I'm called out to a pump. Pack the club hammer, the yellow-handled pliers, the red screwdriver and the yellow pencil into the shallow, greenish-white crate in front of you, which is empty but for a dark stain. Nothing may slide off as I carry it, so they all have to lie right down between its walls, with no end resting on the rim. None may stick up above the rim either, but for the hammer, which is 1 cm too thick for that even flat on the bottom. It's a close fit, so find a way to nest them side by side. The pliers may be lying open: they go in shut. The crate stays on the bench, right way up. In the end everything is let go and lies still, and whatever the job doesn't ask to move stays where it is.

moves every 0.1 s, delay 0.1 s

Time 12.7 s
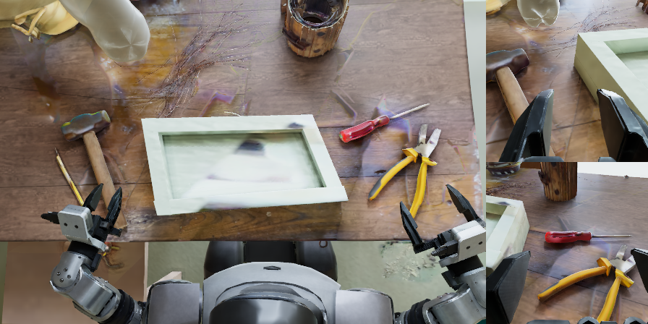C582 R572680254466528590594502535082e556689190 L427687258519541589598496481032e445690193

L483506505494492501500
L483506504494491501500
L483506504494491502500
L483506504494491502500
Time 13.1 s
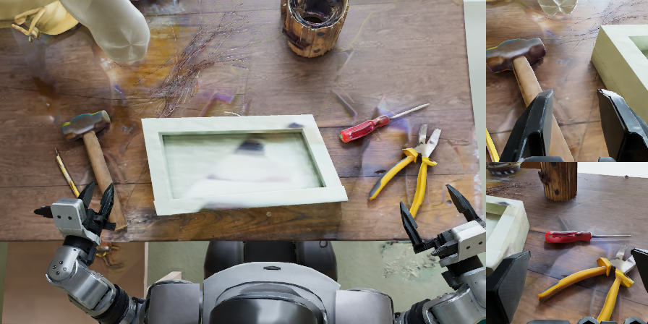C582 R572680254466528590594502535082e556689190 L422689260510547588599496491032e442689195

L483506505493492502500
L483505505493492501500
L483505504494492501500
L483506504494491500500
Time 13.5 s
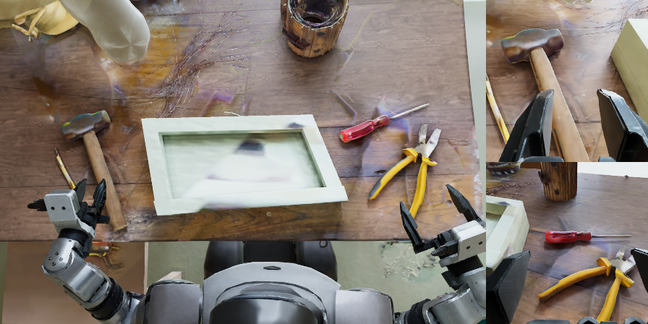C582 R572680254466528590594502535082e556689190 L417691262502554584600496500032e439687197

L482505504494491501500
L482505504494491501500
L482505504494491501500
L483505504494491500500
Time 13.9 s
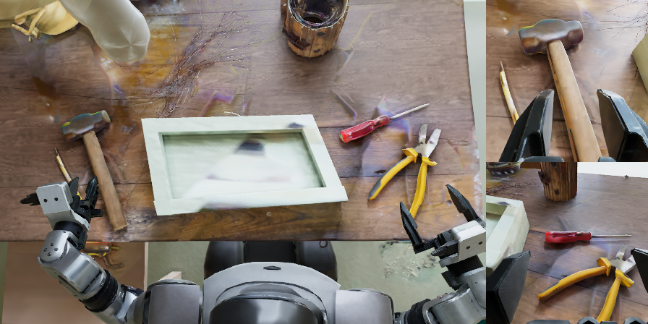C582 R572680254466528590594502535082e556689190 L411694263495560580599496510032e436686201

L482505504494492500500
L482505504494492500500
L482505504494491501500
L483505504494491501500
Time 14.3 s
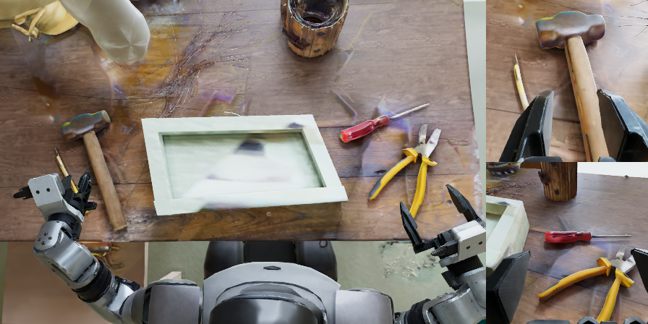C582 R572680254466528590594502535082e556689190 L406696265488565575598496518032e434684205

L482505503494491500500
L482504503494491500500
L483504503494491500500
L488502502496494501500
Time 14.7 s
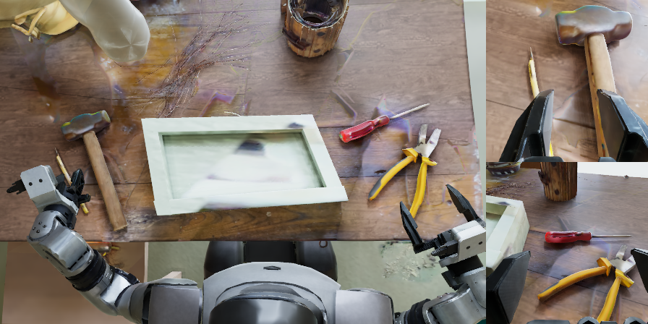C582 R572680254466528590594502535082e556689190 L401698266483571568596497528032e432683209

L488501502496495501500
L487500503497494501500
L487500503497494500500
L488501502497494500500
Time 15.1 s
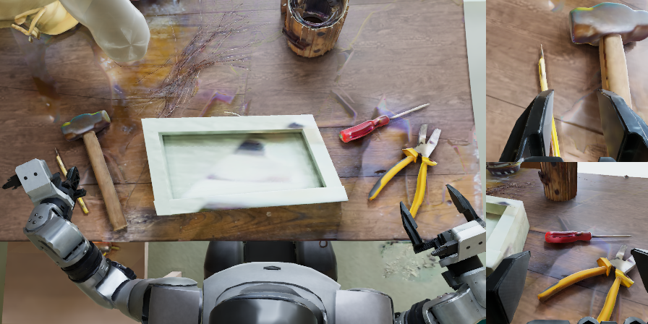C582 R572680254466528590594502535082e556689190 L398700267480574564594497534032e431681212

L488500502497495501500
L489499503497495501500
L490499502497495501500
L491498502497495501500
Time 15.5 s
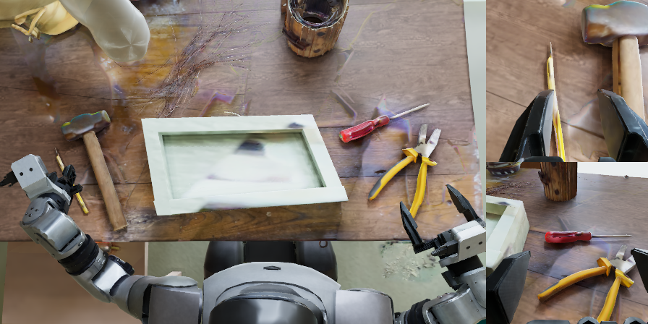C582 R572680254466528590594502535082e556689190 L396701268478577560592497538032e430680215

L491498501498496501500
L491498502498496501500
L491498502498496501500
L491497502499496501500
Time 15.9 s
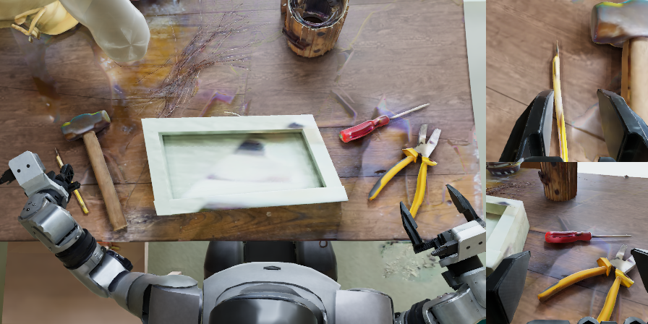C582 R572680254466528590594502535082e556689190 L394703268476579556591497542032e430679217

L492497501499497501500
L492497502499496501500
L492496503498496501500
L492497502498495501500
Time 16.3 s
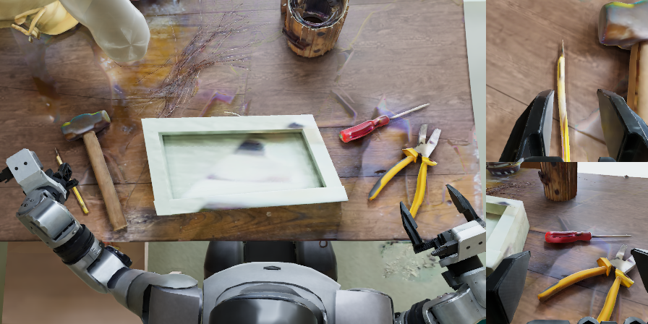C582 R572680254466528590594502535082e556689190 L393704269475581553589497545032e430678220

L491498501497495501500
L492499501498495501500
L493499501498496501500
L494497501499497501500
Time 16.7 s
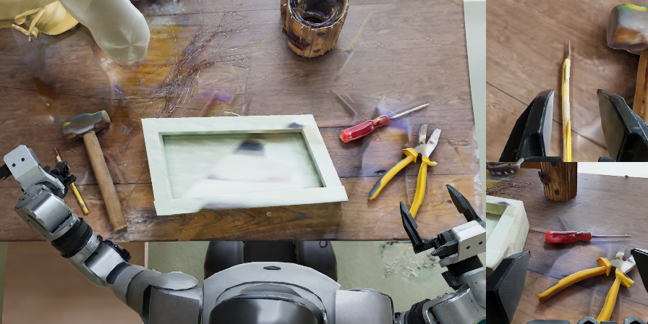C582 R572680254466528590594502535082e556689190 L391705269474583549587498550032e429677222

L496496501
L496494501
L496493501
L496493501
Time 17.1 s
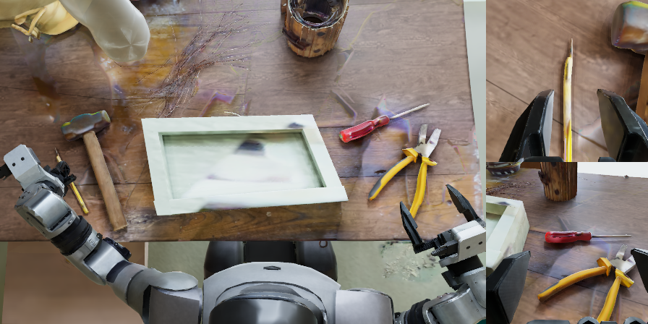C582 R572680254466528590594502535082e556689190 L391705269474584548586498551032e429677223

L497495501
L498496501
L499497501
hold
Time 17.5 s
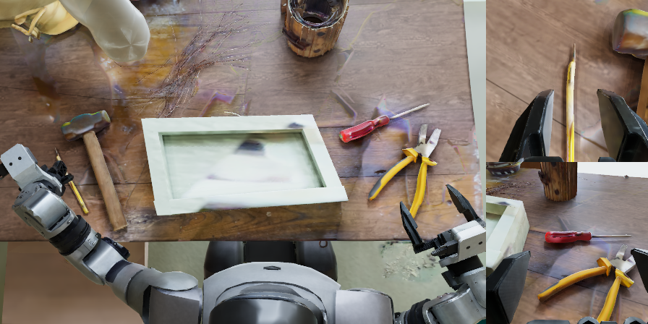C582 R572680254466528590594502535082e556689190 L390704269472583548586499551032e429676223

hold
hold
L498505501
L496509502500499501500
L496514502
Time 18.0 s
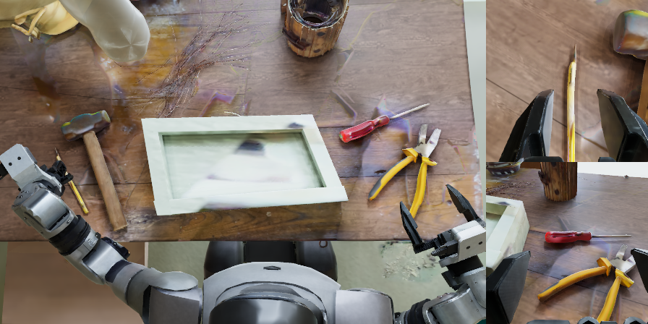C582 R572680254466528590594502535082e556689190 L389705269471583548586500552032e430677223

L499518501
L499517500
L499517499
L499517499
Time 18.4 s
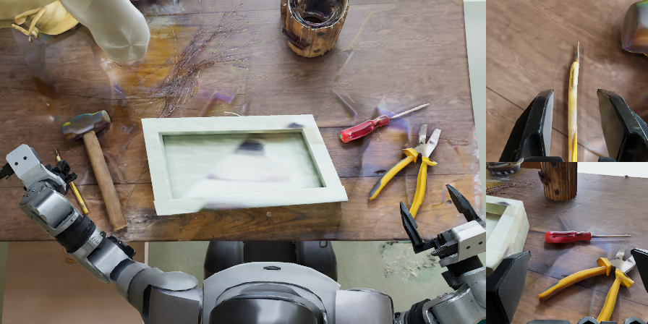C582 R572680254466528590594502535082e556689190 L389710270471583548586500552032e431679223

L500516499
L500514499
L500511498
L500509498
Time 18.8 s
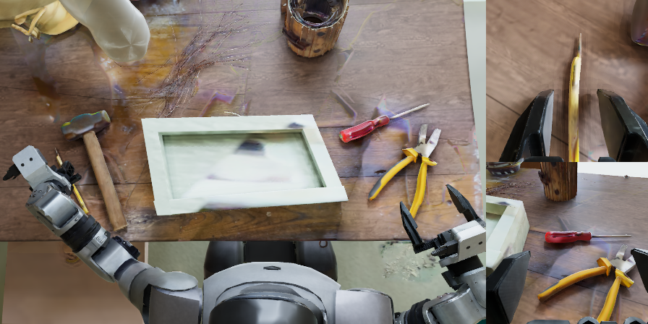C582 R572680254466528590594502535082e556689190 L389714270471583548586500552032e432681223

L500507498
L500505499
L501505499500500499467
L501505498500500499467
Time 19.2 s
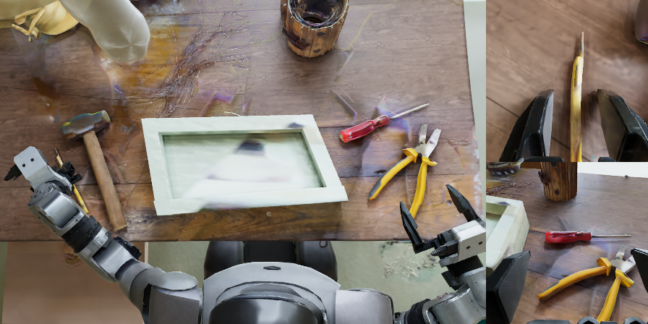C582 R572680254466528590594502535082e556689190 L388715270469582548585501552018e433681223

L503505499500500498482
L504505499500501498492
L504505499499500498492
L504505499499500498492
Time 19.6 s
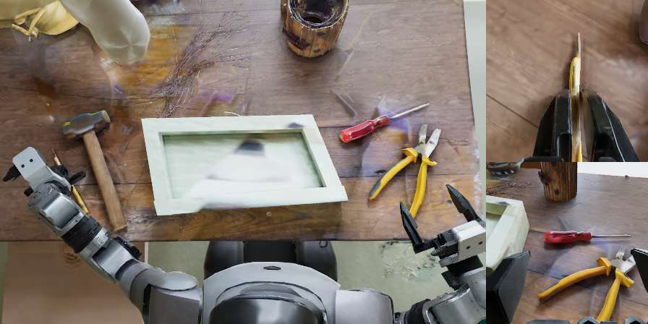C582 R572680254466528590594502535082e556689190 L388715270469582549585501552008e433681223

L503499498
L503493498
L503487499
L500482501
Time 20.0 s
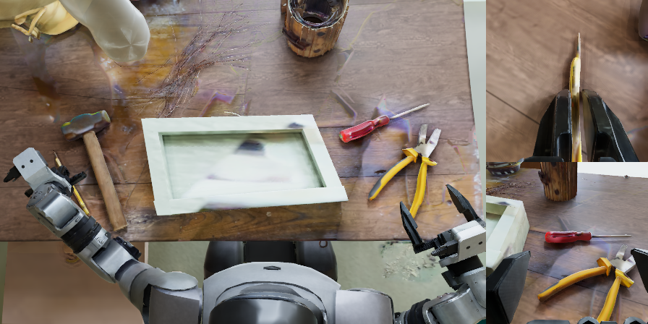C582 R572680254466528590594502535082e556689190 L389714268472584546585499553008e432681223

L498477503
L497475504502501503492
L498475504502501502492
L498476505502501502492
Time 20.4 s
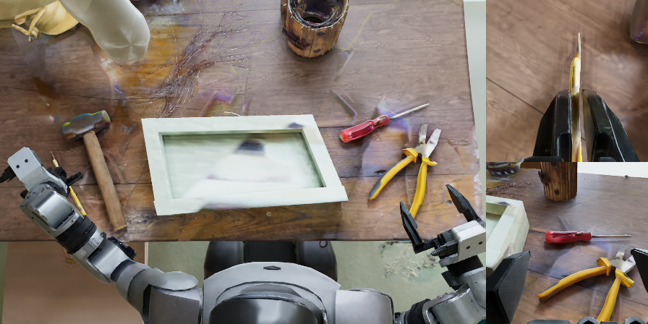C582 R572680254466528590594502535082e556689190 L389709268472584546585499553008e431679223

L498482504502501502492
L498488504502501502492
L497491504502501502492
L497491503502501503492
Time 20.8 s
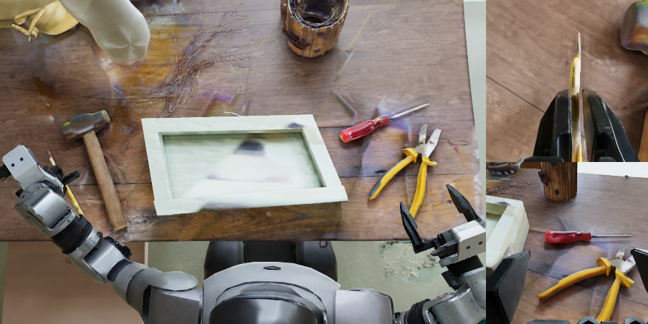C582 R572680254466528590594502535082e556689190 L389707268472584546585499553008e430677223

L497491503502501503492
L497491503502501503492
L498495502
L498496502
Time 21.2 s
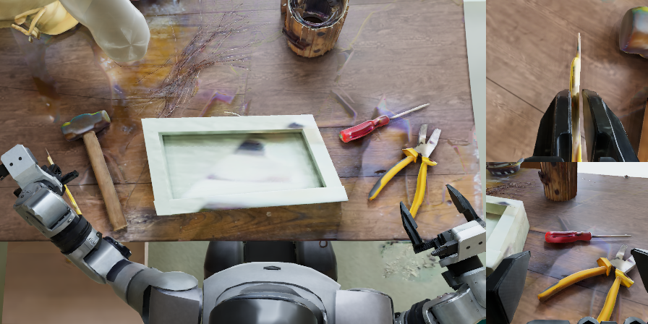C582 R572680254466528590594502535082e556689190 L389705269471583547585500552008e430677223

L498497502
L499498501
hold
hold
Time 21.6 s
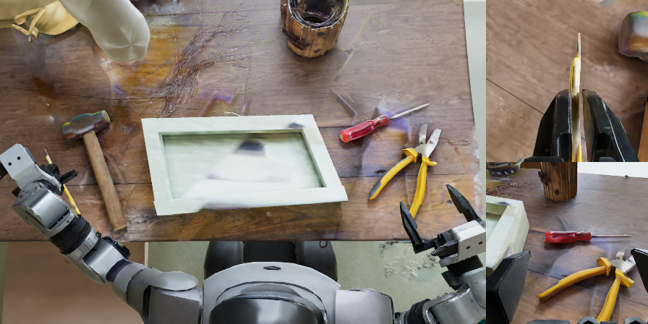C582 R572680254466528590594502535082e557688190 L388705269471583548585500552008e429676223

R500501501498497499460 L504495500500506500492
R500501502495494498460 L509491500500511500492
R500502503494493498466 L511490499500514500492
R500503504493493498485e518484492 L514492500500515499492
